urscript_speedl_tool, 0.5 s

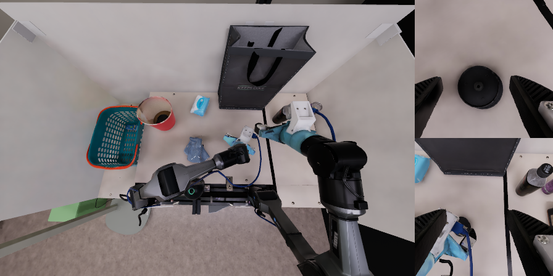R 253 423 173, 1 80 60, 100 -1 0, 85. L 173 635 167, 23 88 42, 86 1 -51, 93. Camera 690, 0 96 28, 100 0 0

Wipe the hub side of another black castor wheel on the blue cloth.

speedl(in_tool([0.000, 0.000, 0.000, 0.00, 0.00, 0.00]), a=5) # right
rq_move(23) # right
speedl(in_tool([-0.014, -0.001, 0.024, 0.00, 0.00, 0.00]), a=5) # left
rq_move(0) # left
